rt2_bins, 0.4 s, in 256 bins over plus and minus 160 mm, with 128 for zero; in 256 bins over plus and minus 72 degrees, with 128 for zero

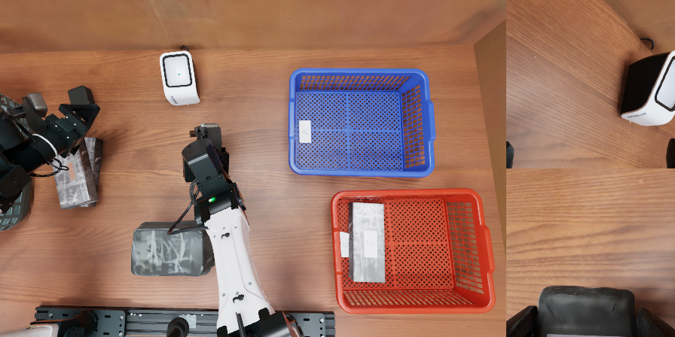R 431 -32 67, 54 42 -73, 16 -90 -40, 53. L 500 218 133, 71 -30 -64, 29 -70 65, 85. Camera 305 -196 699, 13 4 -99, 1 -100 -4

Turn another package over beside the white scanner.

0 131 121 111 106 124 128 221 171 176 111 173 153 131 29
